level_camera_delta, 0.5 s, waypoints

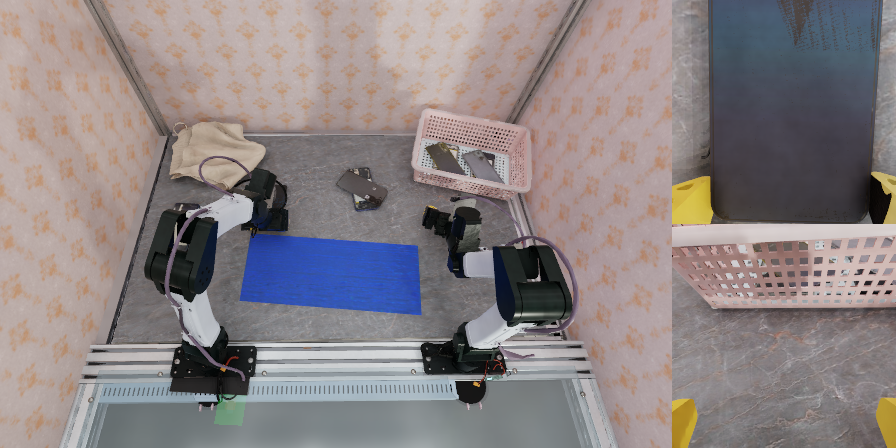R 337 885 556, 10 46 88, 98 10 -16, 93. L -184 925 541, 3 94 34, 100 -3 -1, 74. Camera 945, 1 86 50, 100 -2 0

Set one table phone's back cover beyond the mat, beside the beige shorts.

R500500500 L500508506500499502482
